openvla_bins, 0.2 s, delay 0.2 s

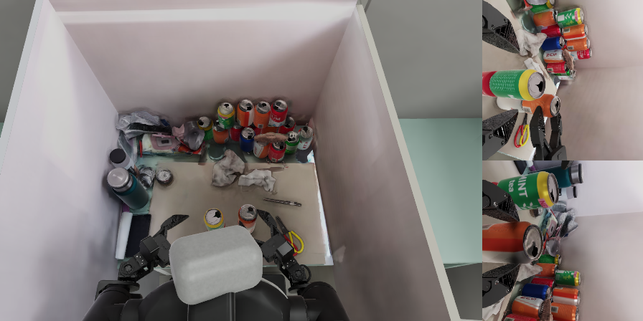R 25 190 1125, -57 -65 50, 82 -53 24, 62. L -138 211 1061, 70 -42 57, 66 70 -29, 84. Camera 1292, 1 -40 -92

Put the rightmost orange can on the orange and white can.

128 128 128 127 127 128 231 128 128 128 128 128 128 232
